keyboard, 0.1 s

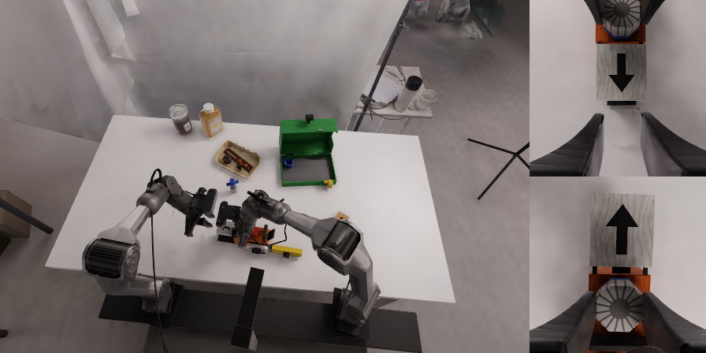R -75 961 365, -25 97 4, 16 0 99, 34. L -180 932 383, 45 89 -8, -17 0 -99, 24. Camera 1059, 0 86 51, 100 -1 0

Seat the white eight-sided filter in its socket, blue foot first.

R> r1 l1 x34 L> x1
